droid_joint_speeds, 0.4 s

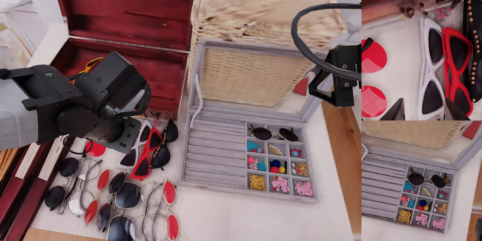R joints -12 77 98 -85 -6 -10, 275 -313 308, 46 5 -89, 10 -100 0, 98. L joints -50 101 75 -45 -7 -19, 299 41 95, 31 -13 -94, -40 -92 0, 34. Camera 72 -54 552, 50 -6 -86, -2 -100 6

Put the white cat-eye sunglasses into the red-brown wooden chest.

[0.00, 0.00, 0.00, 0.00, 0.00, 0.00, 0.00, 0.00, 0.13, -0.06, 0.20, 0.00, 0.00, 0.65]
